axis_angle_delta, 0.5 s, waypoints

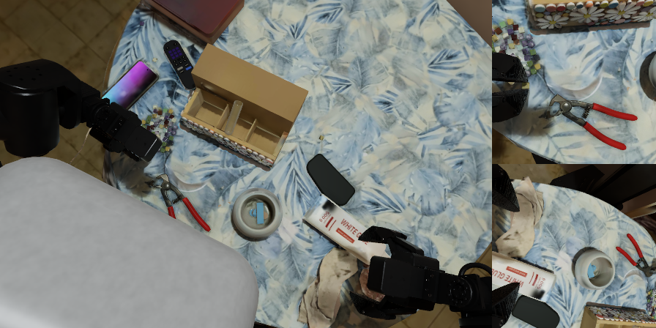R 279 -225 183, -21 36 -91, 87 50 0, 92. L 172 253 71, 4 -24 -97, -99 -16 0, 7. Camera 187 -37 917, 13 12 -98, 67 -74 0

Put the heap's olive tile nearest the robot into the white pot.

right position: 0.0 0.0 0.0; gripper: 9.2
left position: 4.9 -19.1 3.2; rotation: 0.07 -0.01 -1.00 16.8; gripper: 0.0
